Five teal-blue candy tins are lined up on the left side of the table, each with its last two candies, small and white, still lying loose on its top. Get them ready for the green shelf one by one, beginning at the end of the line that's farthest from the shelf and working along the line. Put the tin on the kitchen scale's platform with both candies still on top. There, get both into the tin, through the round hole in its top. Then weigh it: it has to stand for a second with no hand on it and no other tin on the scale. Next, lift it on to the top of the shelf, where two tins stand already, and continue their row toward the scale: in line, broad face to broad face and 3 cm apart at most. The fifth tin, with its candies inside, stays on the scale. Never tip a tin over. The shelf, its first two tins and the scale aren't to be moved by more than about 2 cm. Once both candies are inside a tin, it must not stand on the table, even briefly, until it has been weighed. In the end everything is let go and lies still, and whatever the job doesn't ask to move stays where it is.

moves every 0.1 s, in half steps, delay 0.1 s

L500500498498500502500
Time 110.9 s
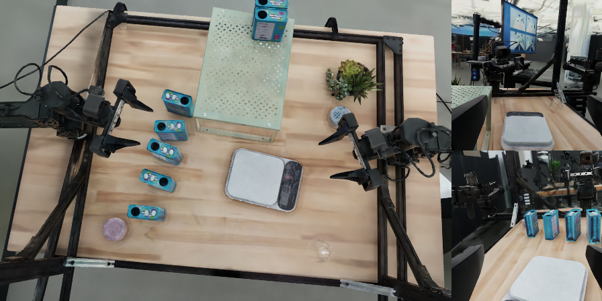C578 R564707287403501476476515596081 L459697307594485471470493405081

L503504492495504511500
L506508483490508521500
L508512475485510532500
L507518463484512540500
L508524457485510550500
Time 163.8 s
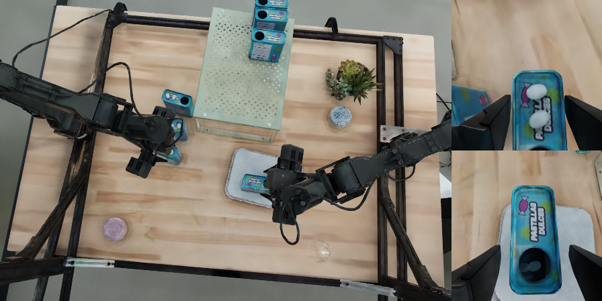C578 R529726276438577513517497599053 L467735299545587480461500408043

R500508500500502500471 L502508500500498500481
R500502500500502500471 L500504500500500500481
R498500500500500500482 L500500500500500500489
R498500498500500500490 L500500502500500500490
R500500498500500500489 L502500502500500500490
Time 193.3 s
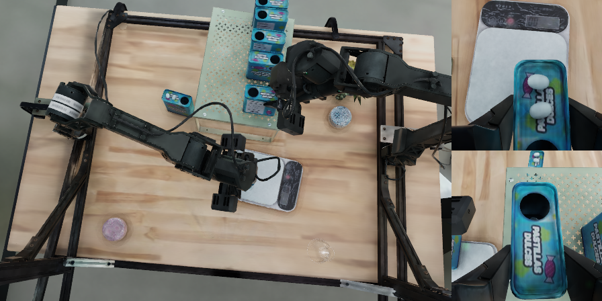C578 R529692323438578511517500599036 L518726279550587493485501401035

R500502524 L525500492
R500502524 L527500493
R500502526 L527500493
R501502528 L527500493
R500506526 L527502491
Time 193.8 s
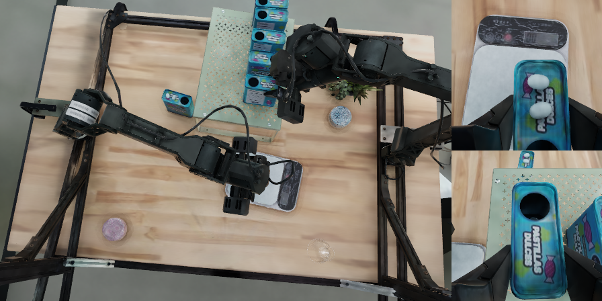C578 R529692329438578511517500599036 L524726278549587493485501401035

R500510524 L527500491
R502518516 L520508494
R501524510 L512516499
R500524504 L504520500
R500518500 L500518500
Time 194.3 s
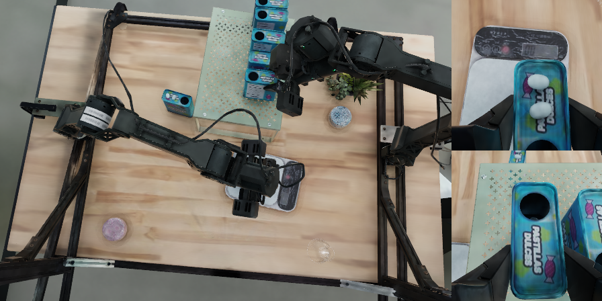C578 R529697333438578510517500599036 L529728276550587493485501401035

R500508498 L498512500
L498510502
R500502500500498498514 L498510500500500502519
R500502500500498498507 L498508500500500502519
L498508500502500502515
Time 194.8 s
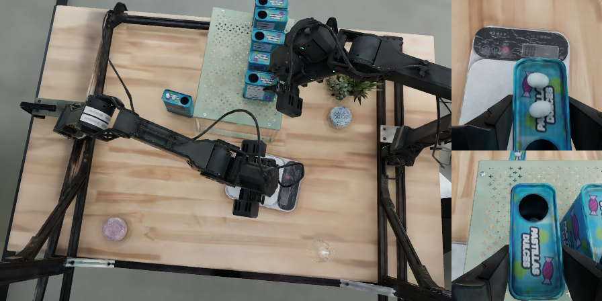C578 R529697333438578510516500599041 L529729276550586493485501401045

L500504500
L500504500
hold
hold
R510484499 L486480505
R520466496 L475460506
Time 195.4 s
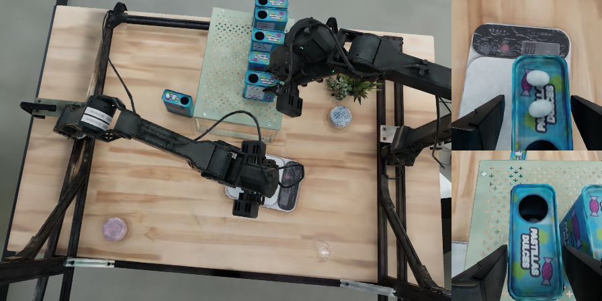C578 R529697333438578510516500599043 L529729277549587494485501401053

R521458490 L467450513
R519456486 L466450517
R514458481 L464458524
R512460477 L465462530
R505464469 L465466535
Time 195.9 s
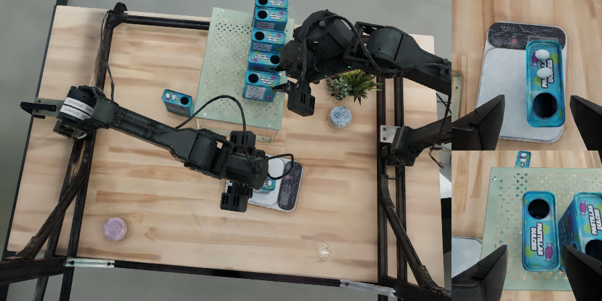C578 R533687330438578509515500599043 L521718281550587494485501401053

R499468466 L465466537
R500480478 L480480522
R499494494 L493494507
hold
hold
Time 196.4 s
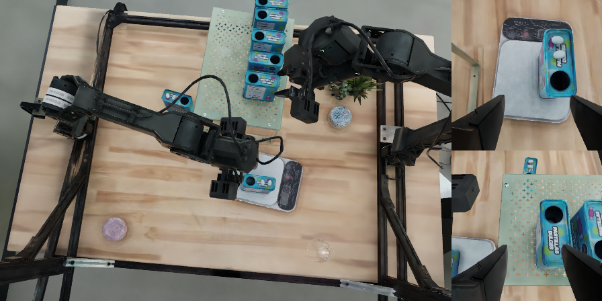C578 R533682325438578510516500599043 L516712286550587494485501401053

hold
hold
L491492511
L482482522
L469468537
L458460546
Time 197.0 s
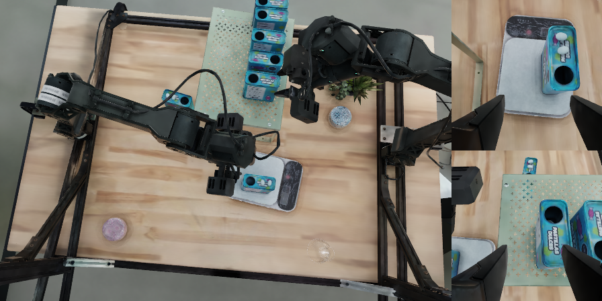C578 R533682325438578510516500599043 L514710289550587494485501401053

L455456551
L454456549
L464466540
L473474531
L485488515
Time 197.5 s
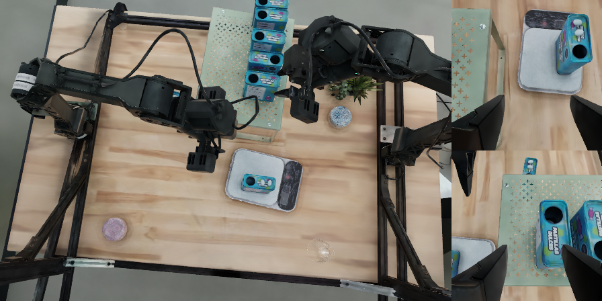C578 R533681325438578510516500599043 L504699300550586493485501401053

L494496505
hold
hold
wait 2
L497502510
L487514533500504502500
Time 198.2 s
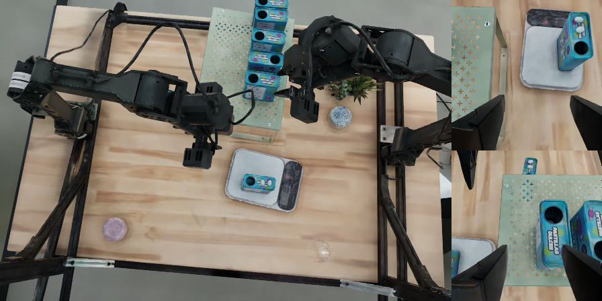C578 R533682325438578510516500599042 L502698301550586493485501401053

L474530567502506504500
L456544591503508506500
L440552604503510506500
L424562604501512506500
L415564595500512502500
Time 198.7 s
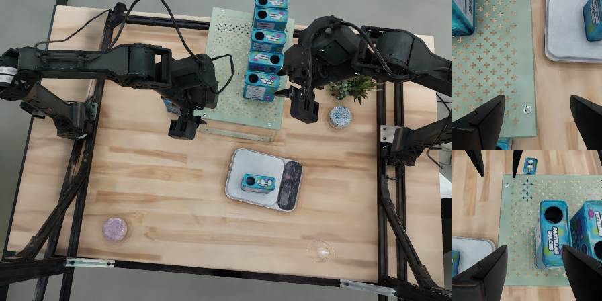C578 R533682325438578510516500599042 L492707321546588490479500402053

L411564581498510500500
L413562561498510498500
L424554543498508496500
L442542528499506494500
L465526515
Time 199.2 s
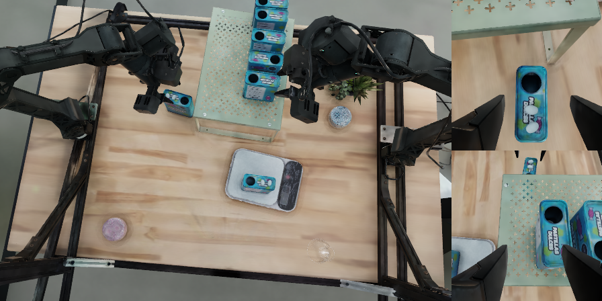C578 R533682325438578510516500599042 L471721337546587484471497404053

L486510505
hold
hold
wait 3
R495510488496500496500
R479536454488498483500
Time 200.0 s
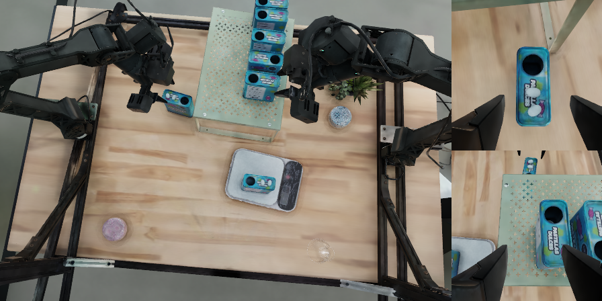C578 R533682325438578510515500599042 L468724338547587483471498404053

R465568409481498468500
R461592369479498454500
R475606346485498445500
R494606338495498444500
R510596350503500449500
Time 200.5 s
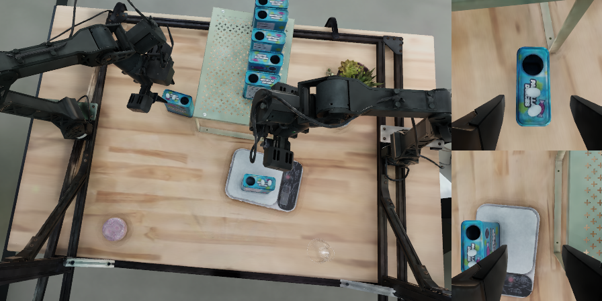C578 R527702296469595498515507599042 L468724338547587483471498404053

R519576382508500459500
R517546428508500475500
R509518473503500492500
R502502496
hold
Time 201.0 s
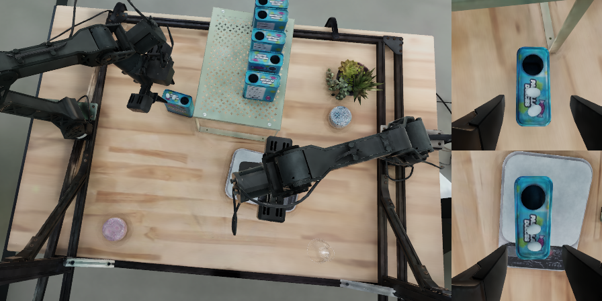C578 R531715275493600503515498599042 L468724338547587483471498404053

hold
hold
hold
R500500500500500500464
R498500500500500500464
R500500500500500500477
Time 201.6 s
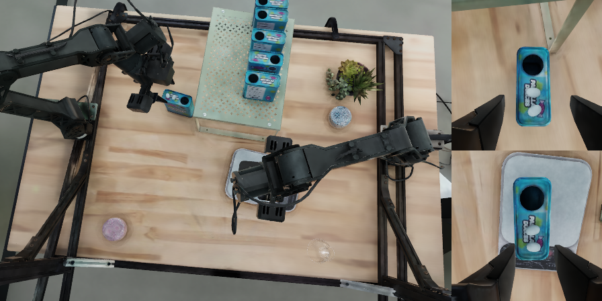C578 R530715276492600503515498599020 L468724338547587483471498404053

hold
hold
hold
hold
R510506499500500504500
R518510498501500508500
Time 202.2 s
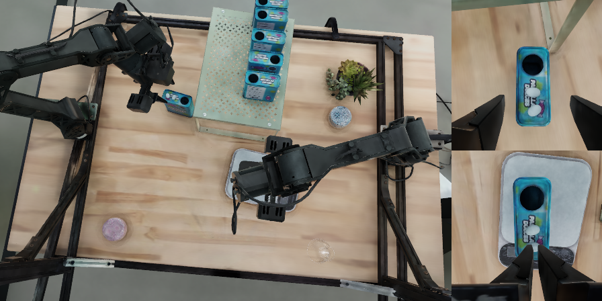C578 R531715276492600503515498599004 L468724338547587483471498404053

R522516498503500510500
R522516498503500510500
R516520500501500508500
R510524499501500506500
R504520502
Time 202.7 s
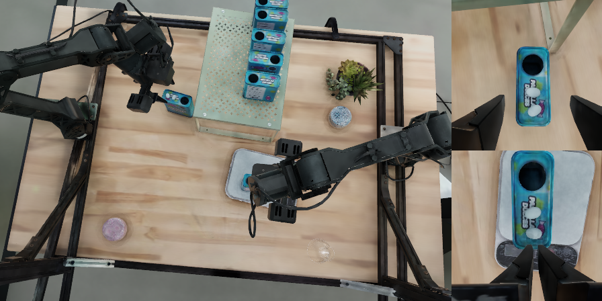C578 R536719275485599504515498599004 L468724338547587483471498404053

R500514500
R498506500
hold
R492500501
R484500504
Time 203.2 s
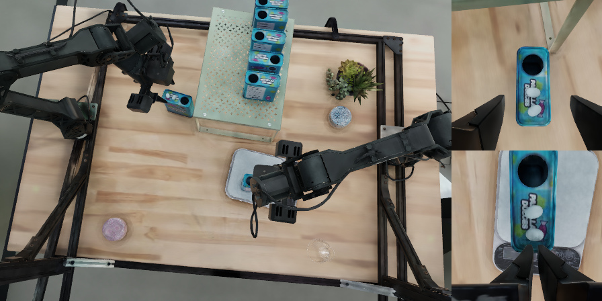C578 R536722275484599505515498599004 L468724338547587483471498404053

R482502504
R484502504
R482502502
R478502502
R478500504
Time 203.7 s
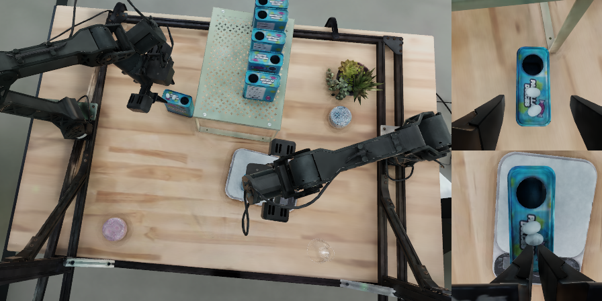C578 R531722276484599505515498599004 L468724338547587483471498404053

R476498502
R476498502
R476500502
R476500502
R476498502
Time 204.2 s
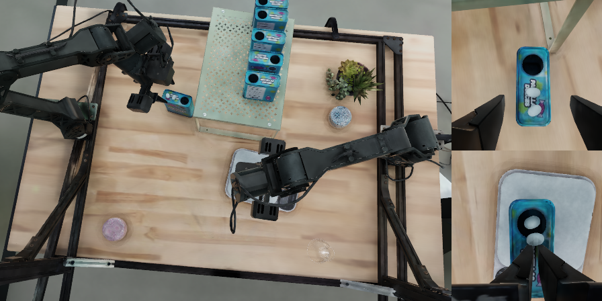C578 R526722277484599505515497599004 L468724338547587483471498404053

R484492502
R488482501
R498480500501500506540
R504480500501500510540
R510486497502500518538
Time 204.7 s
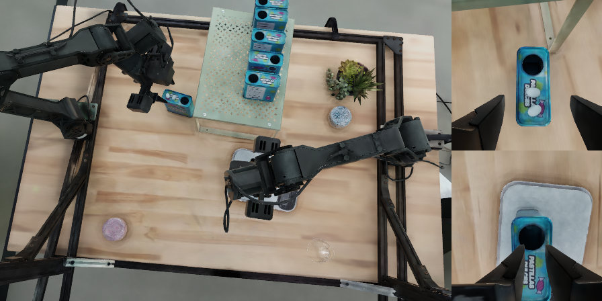C578 R523720277482598505515498599026 L468724338547587483471498404053

R512490497504500524519
R514494497504500524507
R512494499504500522500
R512494499504500522500
R512494499502500522500
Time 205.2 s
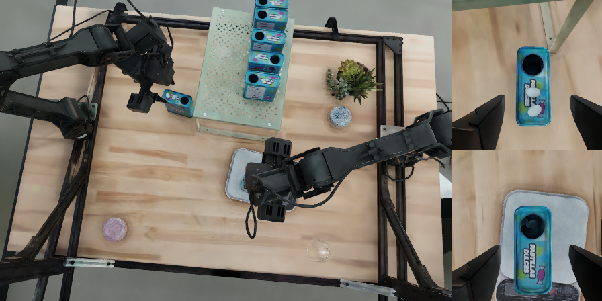C578 R526718276464593508514497599054 L468724338547587483471498404053

R512496499502502520500
R510496499504502520500
R510494499504500520500
R510494497504500518500
R506496499501500510500
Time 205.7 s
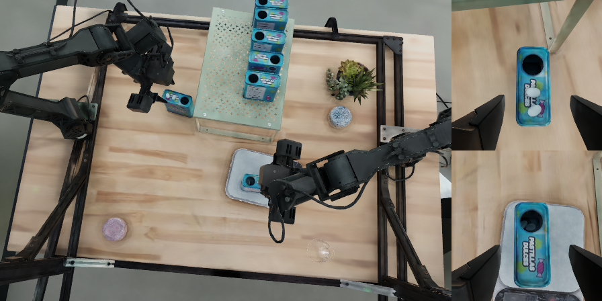C578 R528716276449585510515497599054 L468724338547587483471498404053

R504496500501500510500
R506496499501500512500
R506498499501500510500
R506498499501500510500
R506496499503500512500
